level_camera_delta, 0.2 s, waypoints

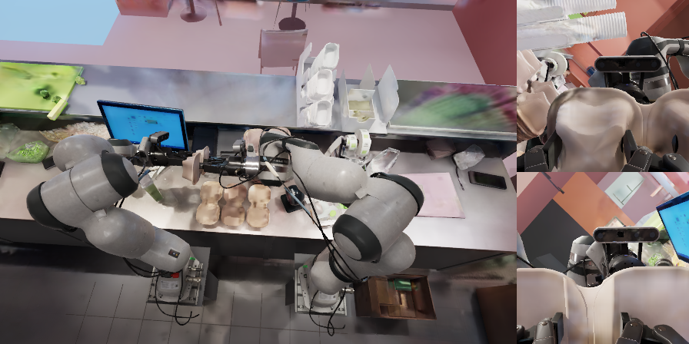R -209 864 495, -100 0 8, 6 72 69, 53. L -215 902 536, 100 0 -6, -5 -71 -71, 66. Camera 1250, 1 88 47, 100 -2 0

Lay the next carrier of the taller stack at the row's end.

R475501501502498500499 L505502500500500501501
